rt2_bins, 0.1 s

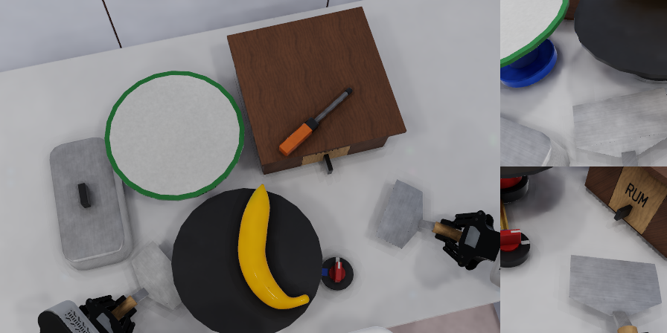R 250 -331 57, 55 39 -74, 77 -59 25, 18. L 262 187 49, 44 -47 -77, -86 -46 -22, 18. Camera 109 27 1024, 32 -8 -94, -25 -97 0

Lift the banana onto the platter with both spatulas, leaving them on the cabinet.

0 129 134 135 123 130 134 255 122 135 132 129 128 127 255
